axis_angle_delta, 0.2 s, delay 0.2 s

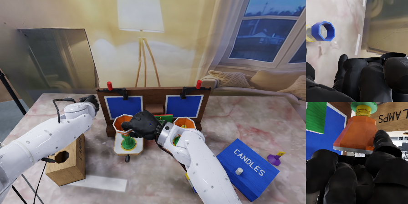R 444 102 206, -15 74 -65, -77 -50 -39, 0, tips -4 -143 172, -6 -157 174, -18 -134 104, -4 -136 98, 14 -135 95. L 629 349 106, 7 49 -87, 99 -16 0, 55, tips -8 117 200, -3 189 189, 1 131 108, 14 131 99, 30 132 94. Camera 84 -9 723, 71 2 -70, 3 -100 0

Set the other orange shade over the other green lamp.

right position: 0.0 0.0 -1.2; rotation: -0.90 -0.35 -0.25 0.2; thumb: 0.0 0.0 0.0; index: 0.0 -0.1 0.1
left position: 0.0 0.0 0.0; rotation: 0.17 0.46 0.87 0.1; gripper: 5.5; thumb: 0.0 0.0 0.0; index: 0.0 0.0 0.0
